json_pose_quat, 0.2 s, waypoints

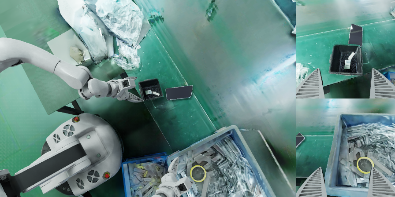R 625 -367 206, 58 0 -82, -1 -100 0, 118. L 641 103 135, 54 -14 -83, -26 -96 0, 119. Camera 570 -110 1247, 8 13 -99, 86 -51 1
{"right": {"position": [0.625, -0.367, 0.206], "rotation": [0.001, -0.953, 0.005, -0.303], "gripper": 0.118}, "left": {"position": [0.641, 0.103, 0.135], "rotation": [0.037, 0.947, -0.127, 0.291], "gripper": 0.119}}

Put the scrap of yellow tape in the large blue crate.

{"done": true}
